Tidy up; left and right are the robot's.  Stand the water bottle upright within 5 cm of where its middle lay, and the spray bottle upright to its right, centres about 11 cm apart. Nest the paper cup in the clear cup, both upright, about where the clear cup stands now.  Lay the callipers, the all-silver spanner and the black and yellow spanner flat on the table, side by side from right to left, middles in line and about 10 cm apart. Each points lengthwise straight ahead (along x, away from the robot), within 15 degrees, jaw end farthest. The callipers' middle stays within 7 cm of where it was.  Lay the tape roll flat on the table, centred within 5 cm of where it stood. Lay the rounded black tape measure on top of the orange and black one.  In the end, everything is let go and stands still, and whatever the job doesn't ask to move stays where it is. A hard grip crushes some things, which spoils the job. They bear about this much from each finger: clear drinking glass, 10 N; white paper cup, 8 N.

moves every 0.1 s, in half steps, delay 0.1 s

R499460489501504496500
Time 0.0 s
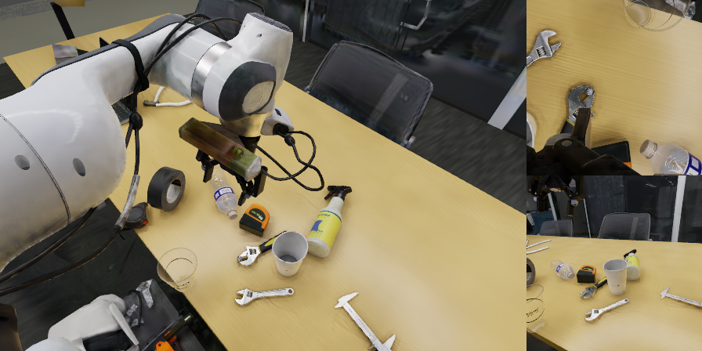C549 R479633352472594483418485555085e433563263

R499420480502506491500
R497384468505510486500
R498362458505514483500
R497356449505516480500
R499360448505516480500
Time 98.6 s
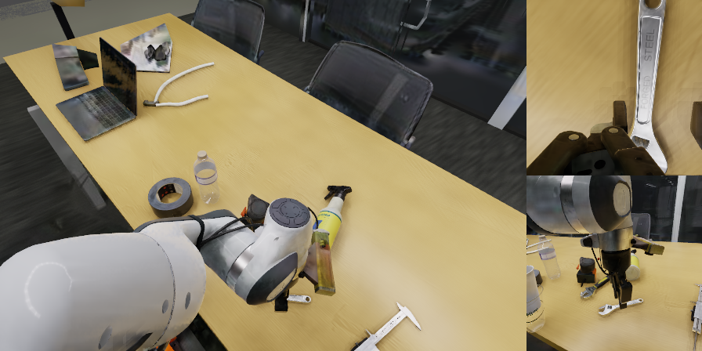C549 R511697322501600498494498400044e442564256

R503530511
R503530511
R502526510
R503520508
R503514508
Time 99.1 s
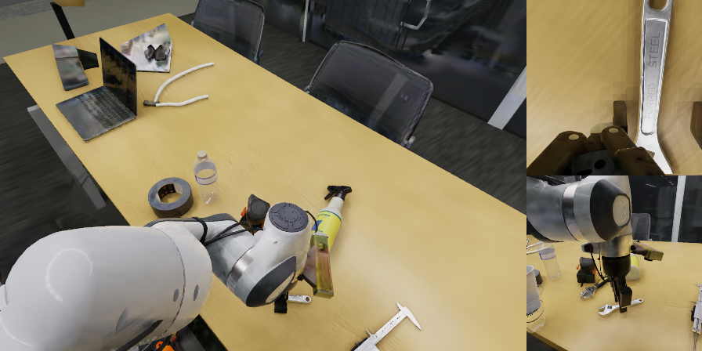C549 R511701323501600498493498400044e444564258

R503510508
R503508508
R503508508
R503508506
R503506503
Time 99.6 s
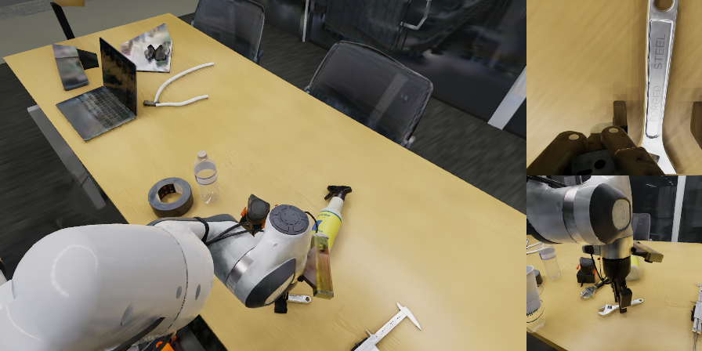C549 R512702323500600500493500400044e444564259

hold
hold
hold
hold
R500498500500500500460
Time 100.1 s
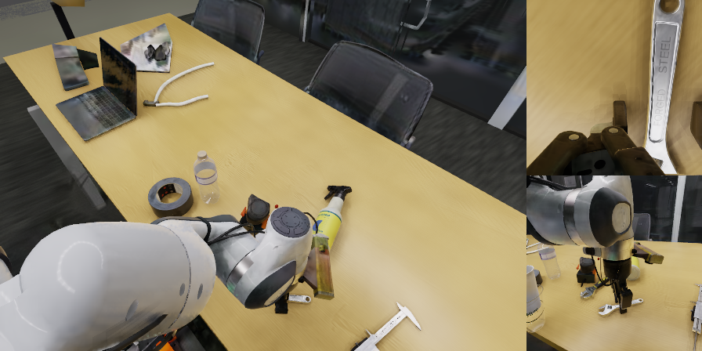C549 R512702324500600501493501400044e444564260

R500498500500500500460
R500498500500500500460
R498496496499500501469
R497498497499500501479
R500500500500500500485
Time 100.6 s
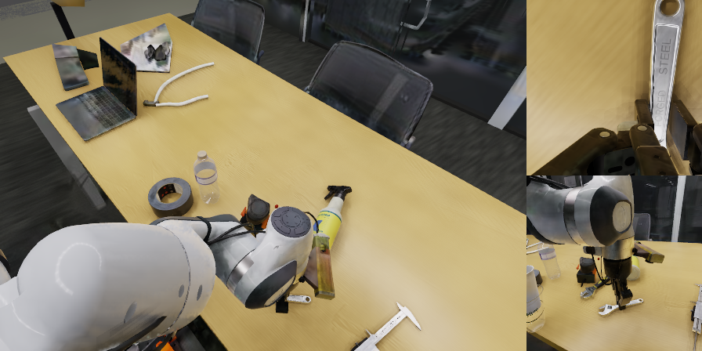C549 R512702324500600501493501400015e444564259

R500500500500500500485
R500500500500500500485
hold
R500488500
R500476500
R506440500500508500490
R513404498500516500490
R536408492499532501490
R559426486497542500490
R574458481496550499490
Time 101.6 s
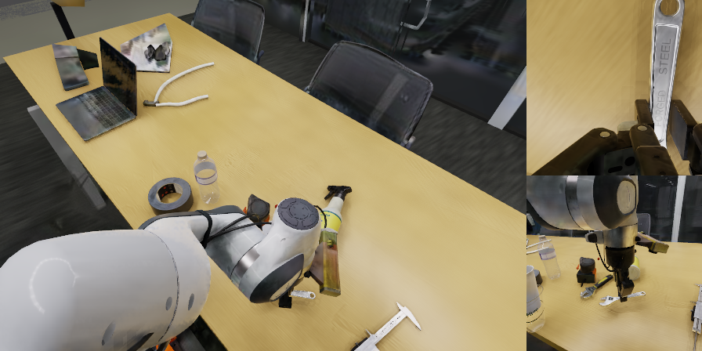C549 R517692324500600503483503401015e443564256

R578484479494554500490
R580498483494558503490
R583506486493558505490
R561504493493590505490
R540502498493620505490
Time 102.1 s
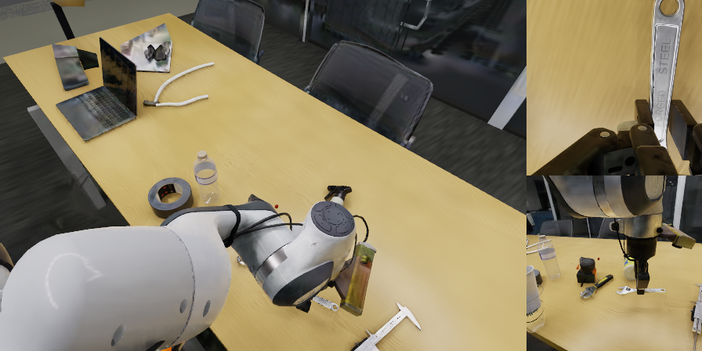C549 R530691320501600504450504414015e445564259

R519498503493640505490
R506494505494610503490
R502492507497616503490
R500492506497630503490
R502492504497642503490
